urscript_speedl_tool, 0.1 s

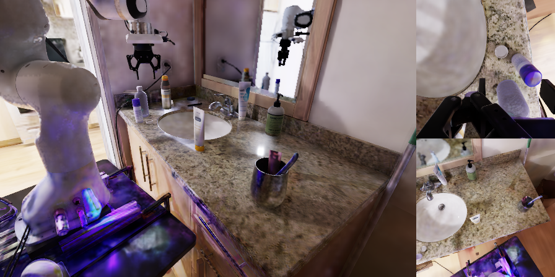R -277 167 948, -1 100 0, -94 -1 -33, 66. Camera 387, 0 44 90, 100 -1 0

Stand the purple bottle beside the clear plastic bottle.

halt
